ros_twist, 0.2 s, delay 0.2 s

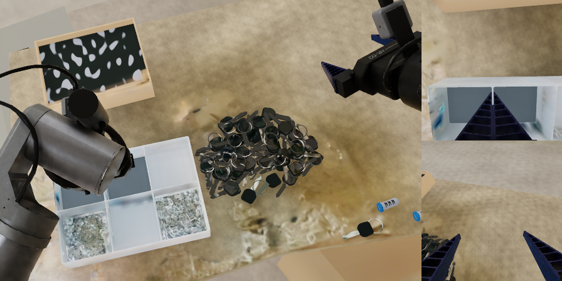R 538 -313 125, 78 23 -58, 27 -96 -1, 103. L 477 140 25, 27 -1 -96, -5 -100 0, 2. Camera 158 36 854, 36 -10 -93, -27 -96 0

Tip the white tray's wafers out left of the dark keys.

right_twist: {linear: {x: 0.000, y: 0.000, z: 0.000}, angular: {x: 0.00, y: 0.00, z: 0.00}}
right_gripper: {position: 0.103}
left_twist: {linear: {x: -0.004, y: 0.002, z: -0.005}, angular: {x: 0.02, y: 0.00, z: 0.00}}
left_gripper: {position: 0.000}
